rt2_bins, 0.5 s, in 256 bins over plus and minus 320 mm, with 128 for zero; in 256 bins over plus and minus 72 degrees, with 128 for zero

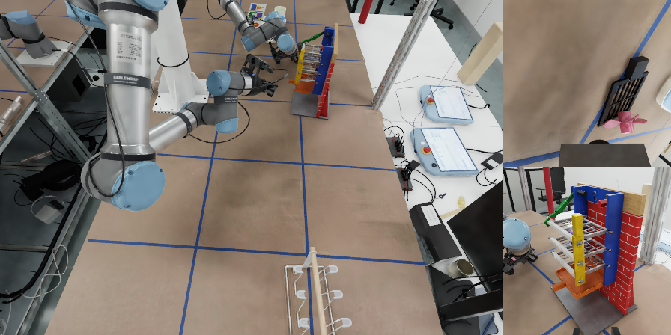R 440 -236 276, 58 65 -50, 74 -67 0, 32. L 573 351 61, 24 76 -61, -48 64 61, 77. Camera 403 -1124 972, -2 58 -82, 100 6 1

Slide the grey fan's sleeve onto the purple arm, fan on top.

0 128 128 128 128 128 128 162 128 128 129 128 128 128 149
